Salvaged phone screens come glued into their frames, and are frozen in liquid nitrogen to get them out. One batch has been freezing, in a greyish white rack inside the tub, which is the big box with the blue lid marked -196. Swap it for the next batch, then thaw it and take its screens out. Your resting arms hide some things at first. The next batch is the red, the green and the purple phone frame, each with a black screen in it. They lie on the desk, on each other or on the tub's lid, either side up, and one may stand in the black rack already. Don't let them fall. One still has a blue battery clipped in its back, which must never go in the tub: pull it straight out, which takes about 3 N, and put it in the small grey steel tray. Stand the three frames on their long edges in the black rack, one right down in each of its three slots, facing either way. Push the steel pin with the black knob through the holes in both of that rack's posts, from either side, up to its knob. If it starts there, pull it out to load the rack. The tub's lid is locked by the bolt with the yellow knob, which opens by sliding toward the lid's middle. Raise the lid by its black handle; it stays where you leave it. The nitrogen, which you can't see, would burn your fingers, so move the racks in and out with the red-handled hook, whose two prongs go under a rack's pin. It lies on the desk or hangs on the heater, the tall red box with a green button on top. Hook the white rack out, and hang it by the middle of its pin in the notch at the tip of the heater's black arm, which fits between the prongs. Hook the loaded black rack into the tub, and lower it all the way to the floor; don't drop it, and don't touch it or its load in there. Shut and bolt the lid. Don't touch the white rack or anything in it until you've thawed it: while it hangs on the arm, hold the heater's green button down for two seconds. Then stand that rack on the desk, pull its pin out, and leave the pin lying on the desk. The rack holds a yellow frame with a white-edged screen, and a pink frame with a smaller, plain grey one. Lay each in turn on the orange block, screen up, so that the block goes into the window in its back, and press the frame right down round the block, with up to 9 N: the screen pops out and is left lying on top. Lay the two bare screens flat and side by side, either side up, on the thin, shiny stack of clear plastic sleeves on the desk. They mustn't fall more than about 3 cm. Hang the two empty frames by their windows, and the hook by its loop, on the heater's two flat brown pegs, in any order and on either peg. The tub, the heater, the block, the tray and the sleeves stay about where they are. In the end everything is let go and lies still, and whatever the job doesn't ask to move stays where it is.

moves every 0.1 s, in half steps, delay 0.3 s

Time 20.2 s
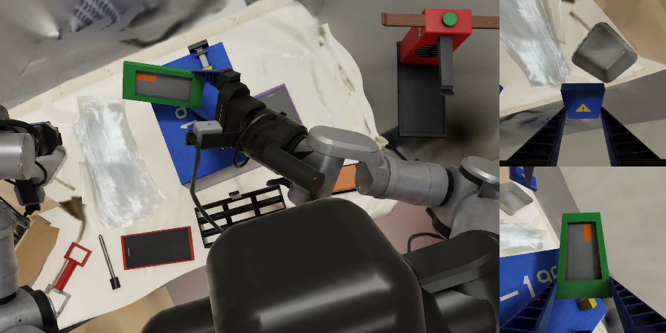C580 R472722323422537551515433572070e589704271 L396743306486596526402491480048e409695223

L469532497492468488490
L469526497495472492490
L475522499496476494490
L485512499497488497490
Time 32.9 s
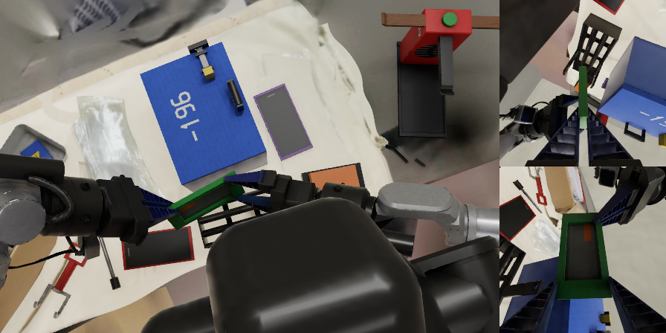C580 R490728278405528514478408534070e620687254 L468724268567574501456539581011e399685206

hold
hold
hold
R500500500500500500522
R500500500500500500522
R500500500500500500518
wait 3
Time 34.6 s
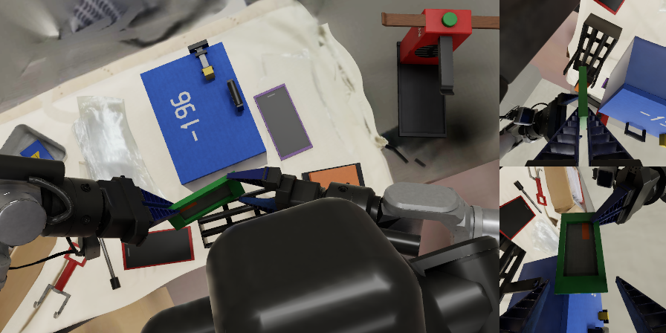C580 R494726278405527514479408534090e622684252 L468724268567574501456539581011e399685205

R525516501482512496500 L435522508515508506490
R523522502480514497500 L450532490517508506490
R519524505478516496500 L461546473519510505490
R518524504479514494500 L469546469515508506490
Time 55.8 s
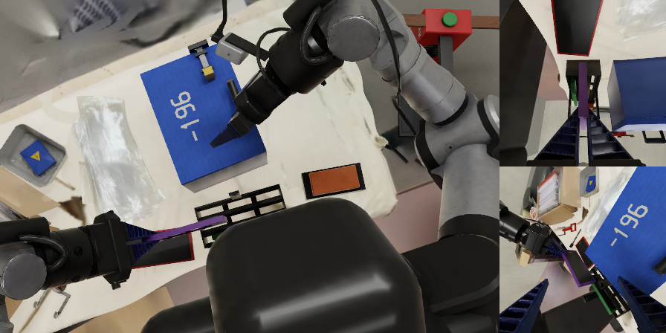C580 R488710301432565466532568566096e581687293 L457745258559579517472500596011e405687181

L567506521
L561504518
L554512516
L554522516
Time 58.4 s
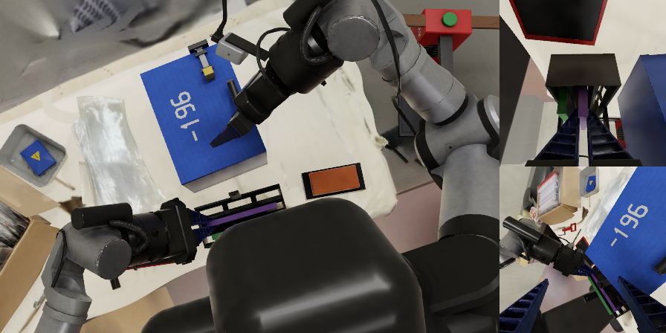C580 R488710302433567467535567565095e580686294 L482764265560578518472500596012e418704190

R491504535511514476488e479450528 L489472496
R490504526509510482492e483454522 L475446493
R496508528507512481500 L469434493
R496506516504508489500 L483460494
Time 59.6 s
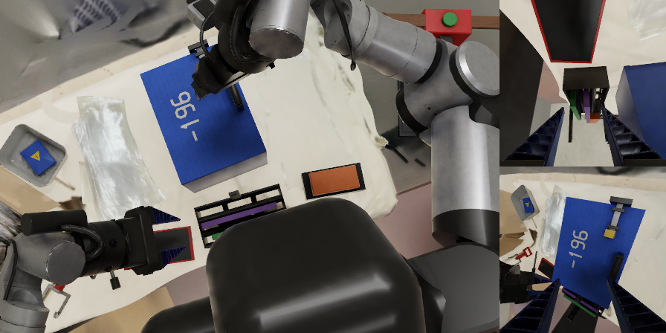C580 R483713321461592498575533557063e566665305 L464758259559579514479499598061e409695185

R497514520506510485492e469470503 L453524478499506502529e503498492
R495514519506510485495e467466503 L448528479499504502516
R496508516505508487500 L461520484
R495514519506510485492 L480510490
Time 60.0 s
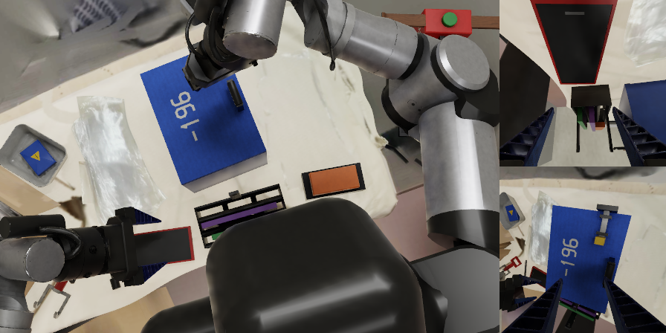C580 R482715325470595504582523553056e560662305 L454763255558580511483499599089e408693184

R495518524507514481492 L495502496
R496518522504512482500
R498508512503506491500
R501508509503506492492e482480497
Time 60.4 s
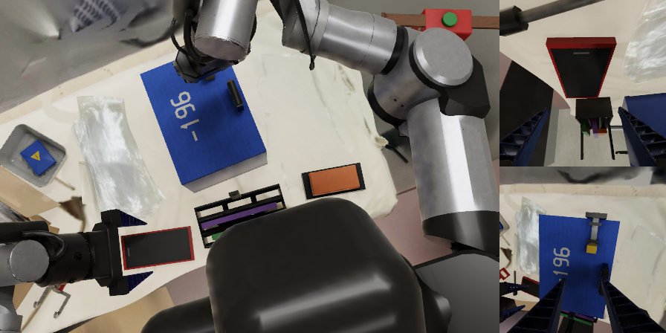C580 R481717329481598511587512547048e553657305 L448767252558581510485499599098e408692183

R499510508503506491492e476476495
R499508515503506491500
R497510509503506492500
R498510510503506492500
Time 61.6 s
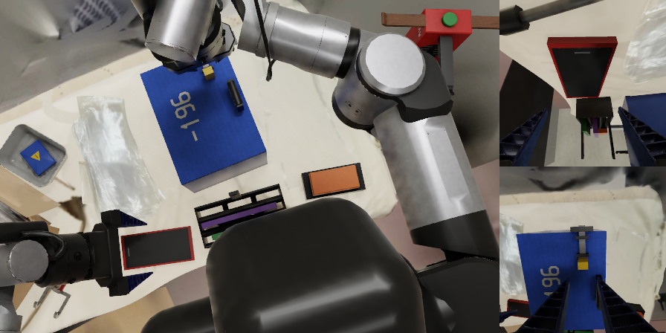C580 R480722335497598518593496537039e539653302 L448767252558581510485499599098e408692183

hold
R499530502 L510528502
R500558504 L520554503
R504564500 L518556503499502502500
R503550499 L509540503
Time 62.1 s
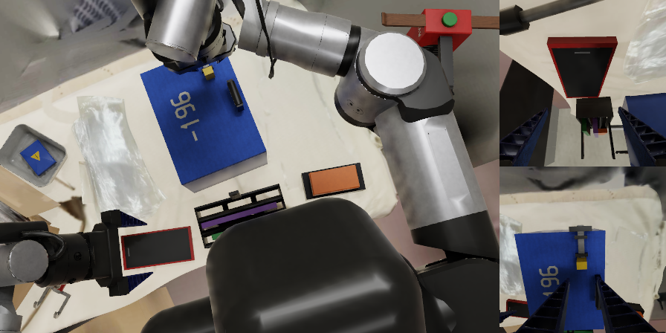C580 R480722335497598518593496537039e539652302 L448768252558581510485499599098e408693184

R501544498 L503528503
R503530499 L501518503
R503514499499500497474 L501518503
R500504500500500500474 L501522503
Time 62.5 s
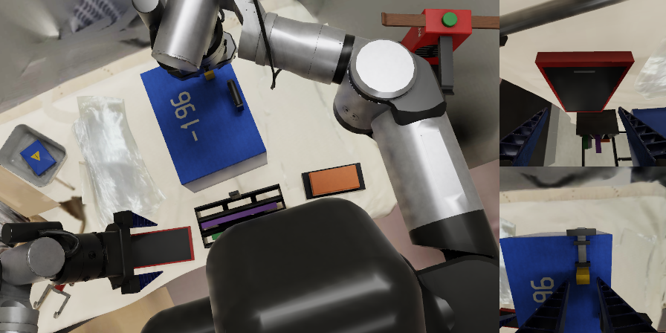C580 R480733336497598518593496537039e539657302 L452777252559580509485500599098e412697186

R501502498500500500486 L499516502499500502460
R500502500500500500495 L497508503499500502460
R500502500500500500495 L497504503501500503460
R502502501500500500495 L499504502501500503460
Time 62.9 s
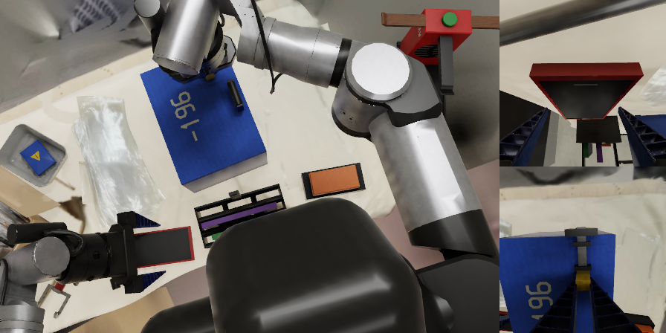C580 R480735335498598518593495537018e538658301 L452780252559580509485500599091e413699186

R500502500500500500505 L499504502501502503460
L497504501499502502460
R503502492 L497504501
R507502488 L497504501
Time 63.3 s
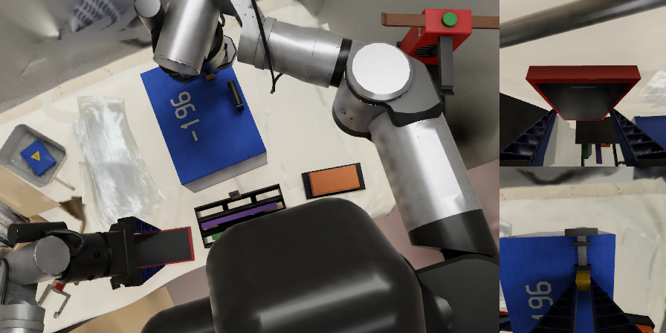C580 R480735335498598518593495537018e539658301 L452780253559580509485500599074e413699187

R506502489 L498504499
R503502491 L498504499
R505502487 L498504499
R507502488 L498504499
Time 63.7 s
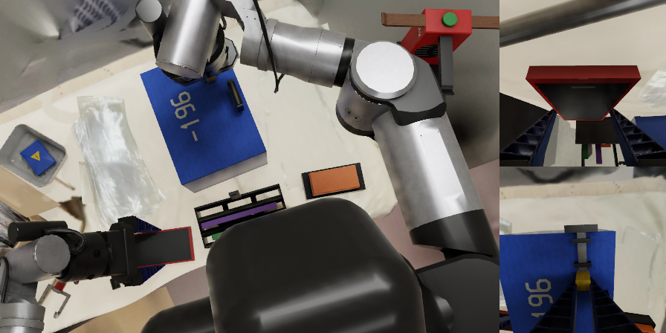C580 R481735334498598518593496537018e540659302 L452780253559580509485500599074e413699187

R507502488 L498504499
R507502488
R506502489
R503502492
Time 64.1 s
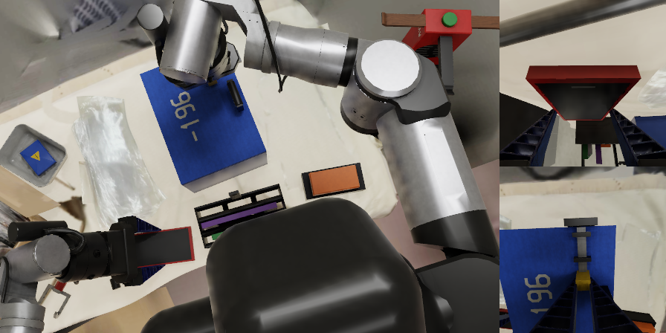C580 R481735332498598518593495537018e541659302 L452780253559580509485500599074e413699187

R501502496
hold
hold
hold
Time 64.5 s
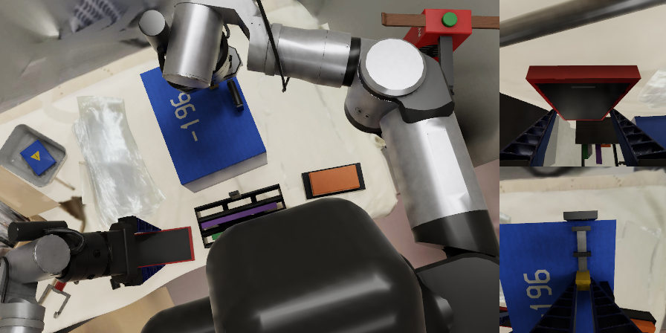C580 R482735331498598518593496537018e543659303 L452780253559580509485500599074e413699187

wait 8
R503500499498500499514 L498474499
R501500498498500499513 L498444499
R499498504502500501509 L500428513508502501490
R496498505 L507426522513504499490
R496498505 L508442520513502499490
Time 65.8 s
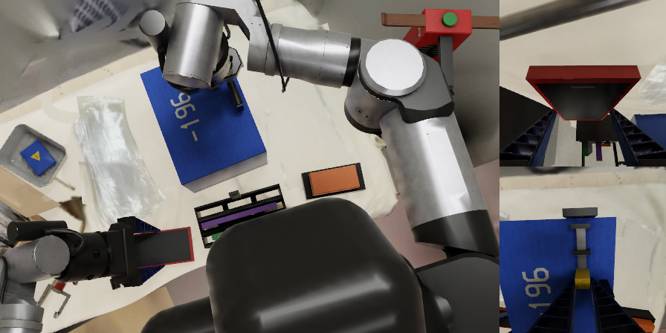C580 R483736330498599517593495537026e543659303 L452777253558581508485500599074e412698186

R499462502500498504500 L508432531520504497490
R503426499500494506500 L510412542525506496490
R506432496500486513500 L507412545526506499490
R507460492498482516500 L508426537522506498490
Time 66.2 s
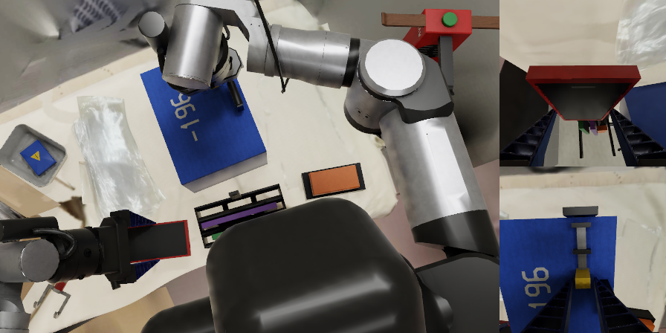C580 R483735330498599517593495538031e544659303 L452764256558580514487492599074e409693184

R511478487496482516500 L508434531520506499490
R509476486496482516500 L505432532522504499490
R511476487497482518500 L506428534522504498490e501502503
R510476489497482518500 L508434531520506499490e500504506
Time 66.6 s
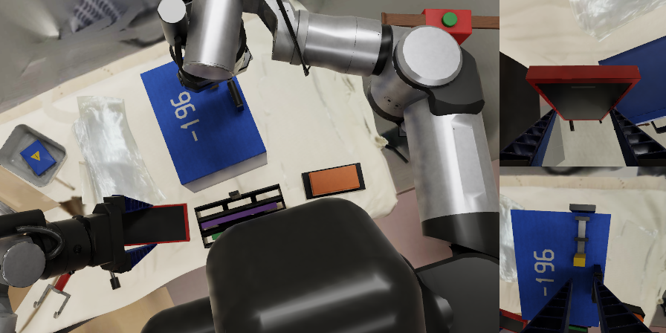C580 R485725328489598514588503547031e553655306 L453748264559577525492476597074e407690183

R511476487496480518500 L511432534520506497490
R511474487496480518500 L510430536522506498490
R510476489498484516500 L509438533522506499490
R511474487497482518500 L517440536522506499490
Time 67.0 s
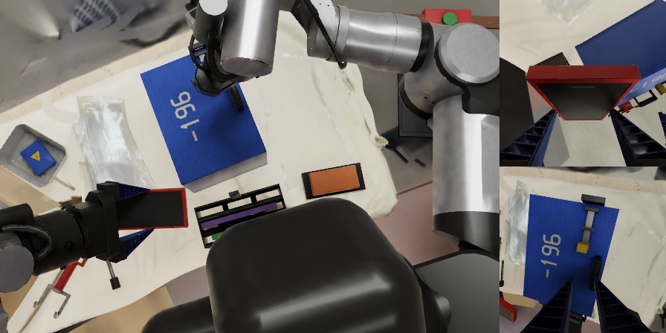C580 R488721324477597508580514558031e564655307 L454735271561572534494462592074e406690183

R514472484497478520500 L521440540524506498490
R512478492496484516500 L520452533520506497490
R510476489496484518500 L525460535520506497490
R514470486496478522500 L535458545526506499490
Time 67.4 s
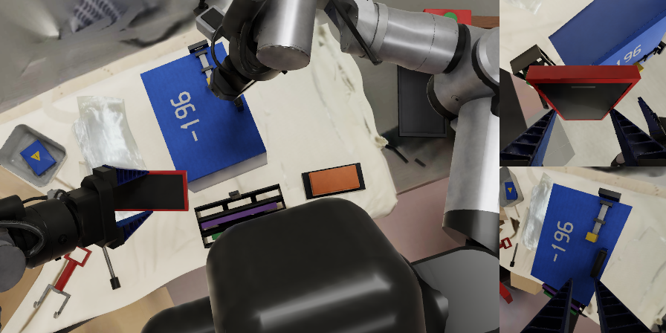C580 R491716320465593500568525569031e574656306 L456723278562566542498448586074e405690186

R513480494499486515500 L527472531519506501490
R512478492497486514500 L531482533517506500490
R514470484497478520500 L541482545524506498490
R512478496499488515500 L532486533518504498490
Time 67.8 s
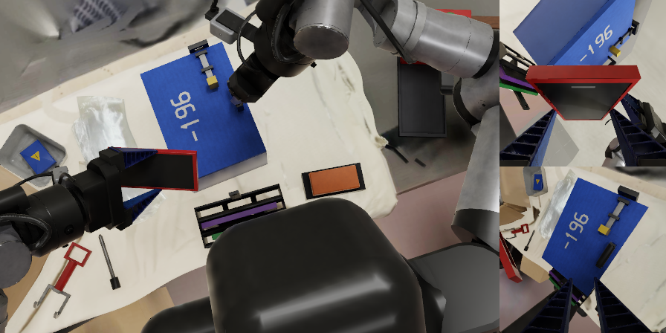C580 R494712317454588491554535577031e584657304 L461715286565559549500436577074e406693191

R509480493497488514500 L533496531517504500490
R511476487496482518500 L543500539522504499490
R515480495497486514500 L545500534518504498490
R511482498498490510500 L535504528513504500490
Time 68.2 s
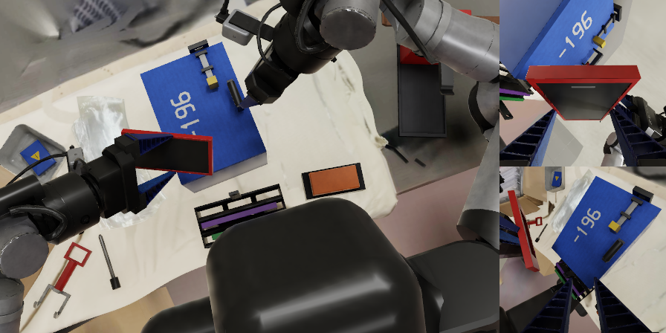C580 R497708313447583482539543582031e589658301 L468713293567552554503426567074e409697195

R507484498498492510500 L528506523513504500490
R506488500499494508500 L525506520511502500490
R506490502500496506500 L520504516507502498490
R503490503500496504500 L515502512506502500490
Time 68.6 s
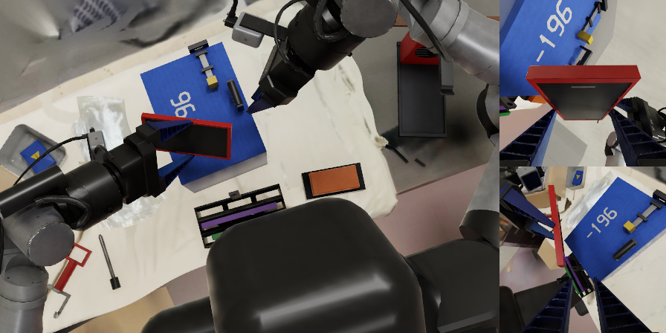C580 R500704310442577473525548584031e592660300 L476714299568545557504419558074e413702199

R503492503500496504500 L511502510
R501492503 L511500510504500500490
R501494503500498504500 L511500510506500500490e515512506
R503492503 L510502508
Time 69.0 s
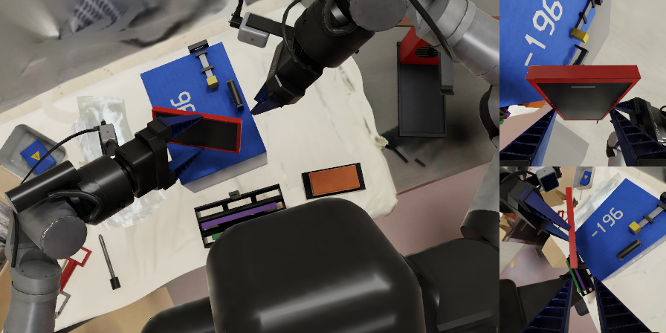C580 R501703309441575470519550584031e593660299 L480715302569542559505416554074e416705201

R503494503499498502500 L510502508504502500490
R500494504 L506500507
R498494506 L503496503
R496494505 L504496501
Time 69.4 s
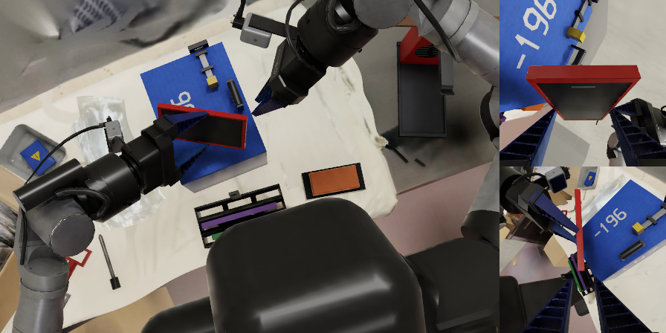C580 R502702309440573468516551585031e594661299 L482716304569540560505414552074e418706202

R496494505 L504496501
R496494505 L502496501
R496494505 L502494501
R496494505 L502496501
R499496504 L502496501
R499498504 L502496501
L502496501
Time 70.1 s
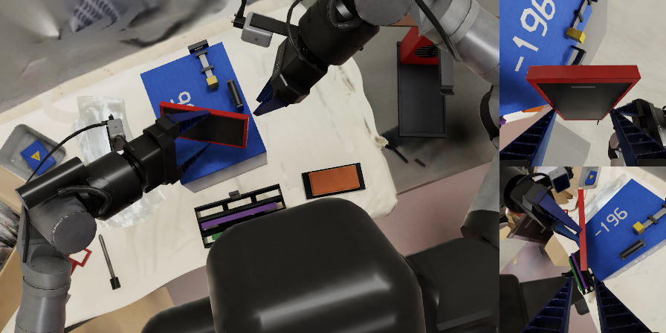C580 R502702309440573467516551585031e594661299 L482716304570540560505414551074e419707202

L502496501
L500496500
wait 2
R487516495
R478528490
R479532482
R484526486
R487520489
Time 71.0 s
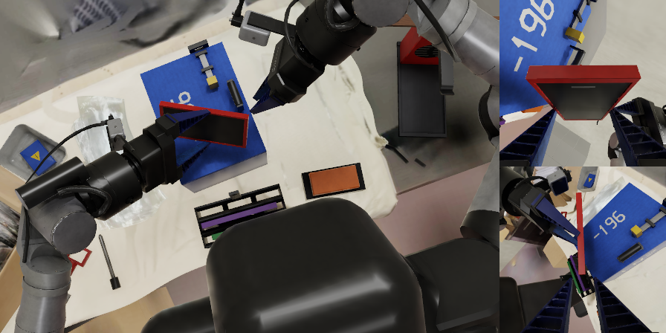C580 R500703309439573468516550585031e593661299 L482716304570539560505414551074e419707202

R489516490
R491516490
R493516491
R493514491
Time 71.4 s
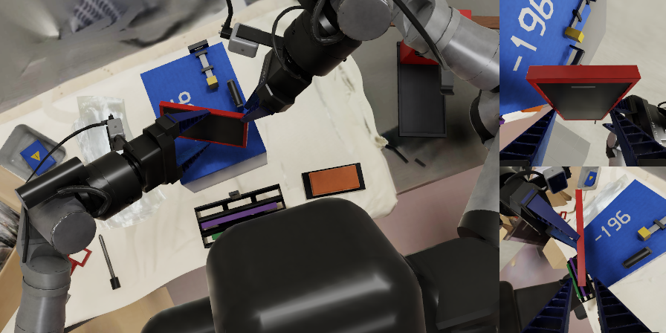C580 R496707307439573468516550585031e591664299 L482716304570539560505414551074e419707202

R491514490
R492512493
R496508494499500502469
R500504496499500502469
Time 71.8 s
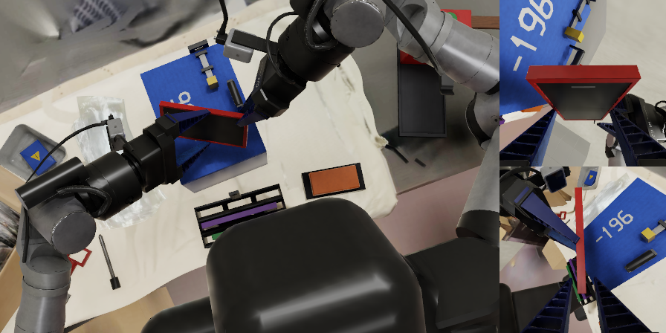C580 R495710306439573468516550585031e591665299 L482715304570539560505414551074e419707202

R501504496498500499483
R503502499499500497490
R503502499501500498490
R503504499500500500490
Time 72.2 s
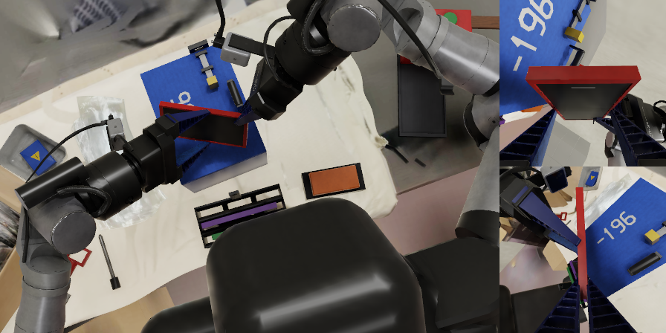C580 R494711305439572468515551585011e590666299 L482716304570539560505414551074e419707202

R503504499
R503504499
hold
hold
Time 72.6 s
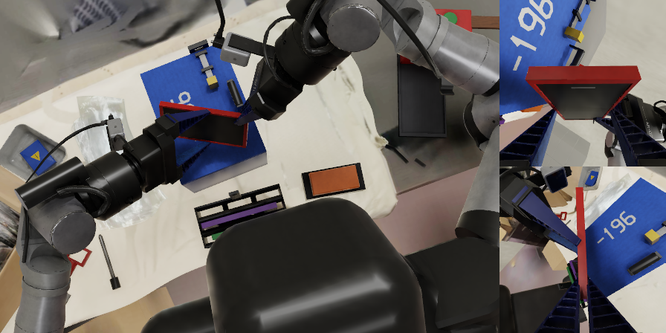C580 R494711305439572468515551585011e590666299 L482715304570539560505414551074e419707202

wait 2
L500500500500500500522
L500500500500500500522
L500500500500500500518
R497496501
R497496501
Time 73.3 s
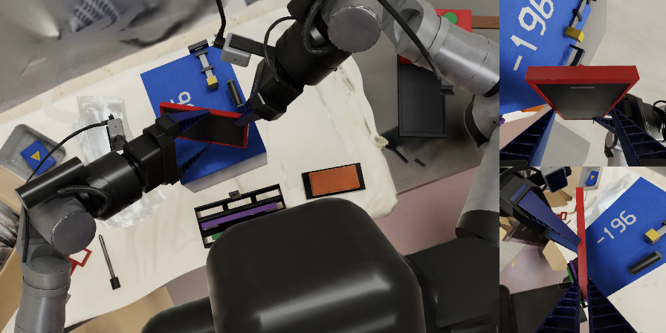C580 R494711305439572468515551585011e590666299 L482715304570539560505414551084e419707202

R498496499
R498496499
R498496499
R497496501
R497496501 L479490482
R498496499 L458478463
R498496499 L450476458
R525496486504490495490 L457500456497504509495
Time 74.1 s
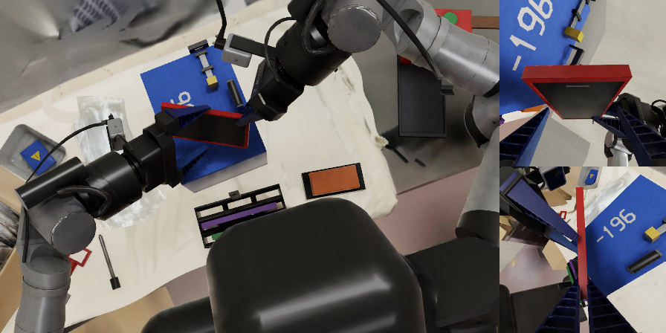C580 R494712305439572468516551585011e591666299 L482715304570539560505414550094e418706202

R551498472508480490490 L460524453493508519495
R548496473507480492490 L470524461492510516500
R549496471507480494490 L472528460492510516494
R559496468509478493490 L469538457492512521494
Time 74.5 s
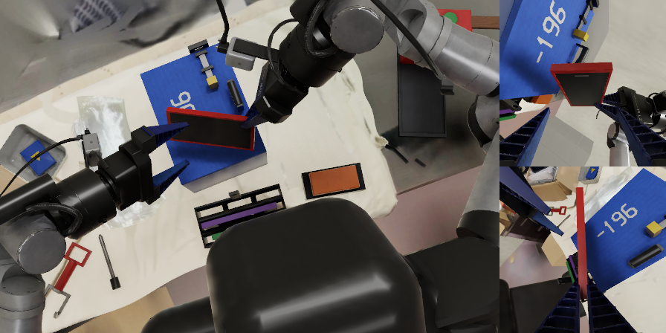C580 R498712303443575466513549586011e592665299 L473713295569543557510415552092e413702195

R554498469509480493490 L472536460491512518500
R549504471508482495490 L472534460491510518494
R554508469510480495490 L468540454490512522494
R546508474510484495490 L472536460491512518500
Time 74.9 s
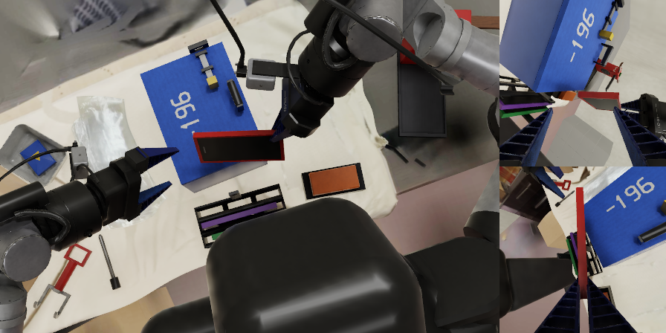C580 R510712297453580463503543590011e597662297 L466720287567556549526421555085e409696191

R536518477511486498490 L470536461492510521493
R535530479514486503490 L466544453491512524494
R530526481512488502490 L470538459492512521500
R525532486513490505490 L470538461491510518494
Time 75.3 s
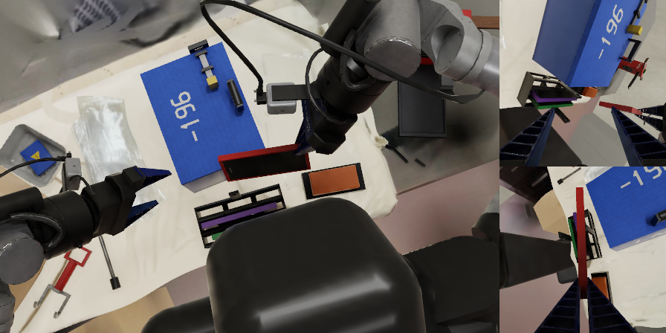C580 R520714292460584464493536593011e604659293 L461727278562567540541429557078e405691189

R519542488518490509490 L465544455492512523494
R521538484512492507490 L470538459492512521500
R516542485514492509490 L470536459490512520493
R514552490519492511490e535510457 L465542455489512524493
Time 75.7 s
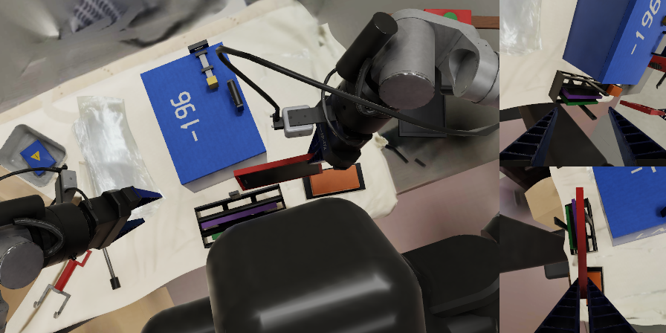C580 R526721290460587470484525595011e611658288 L454735270555578530556439557070e403687187

R514546486514492509490e528510464 L470536459492510521500e499494491
R508548490513494511490 L471536457493512519494e502496490
R507560494518494515490 L465542455492514523494
R507554486514496514490 L470536459490512520500
